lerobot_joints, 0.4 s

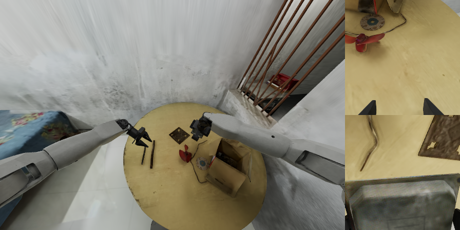R joints -61 -44 77 99 40 0 75, 623 -138 237, 35 -3 -94, 52 84 16, 90. L joints 57 60 -79 -85 42 -15 77, 514 222 235, -32 -79 -53, -93 37 1, 43. Torso joints -240. Base. Camera 156 62 817, 74 0 -67, 0 -100 0
{"right_j1.pos": -60.8, "right_j2.pos": -44.2, "right_j3.pos": 76.9, "right_j4.pos": 99.5, "right_j5.pos": 40.1, "right_j6.pos": 0.0, "right_j7.pos": 75.5, "right_grip.pos": 100, "left_j1.pos": 57.2, "left_j2.pos": 60.2, "left_j3.pos": -79.5, "left_j4.pos": -84.6, "left_j5.pos": 42.0, "left_j6.pos": -14.6, "left_j7.pos": 76.5, "left_grip.pos": 48, "t1.pos": -240.0, "forward.pos": 0.0, "left.pos": 0.0, "turn_left.pos": 0.0}

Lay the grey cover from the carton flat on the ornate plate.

{"right_j1.pos": -61.4, "right_j2.pos": -36.6, "right_j3.pos": 79.3, "right_j4.pos": 92.5, "right_j5.pos": 45.3, "right_j6.pos": -1.9, "right_j7.pos": 74.6, "right_grip.pos": 54, "left_j1.pos": 57.2, "left_j2.pos": 60.2, "left_j3.pos": -79.5, "left_j4.pos": -84.6, "left_j5.pos": 42.0, "left_j6.pos": -14.6, "left_j7.pos": 76.5, "left_grip.pos": 48, "t1.pos": -240.0, "forward.pos": 0.0, "left.pos": 0.0, "turn_left.pos": 0.0}
